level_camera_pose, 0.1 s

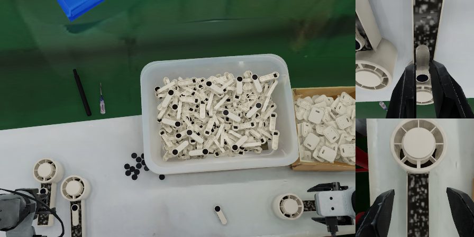R 305 814 17, -52 85 -2, -4 0 100, 54. L -302 801 28, 1 99 16, -100 1 0, 12. Camera 867, 0 97 26, 100 0 0
R576704254448585498496500600054 L424700257501599516400501500012

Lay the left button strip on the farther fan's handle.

R577708254448586498497501600054 L424702256501599514400501499000
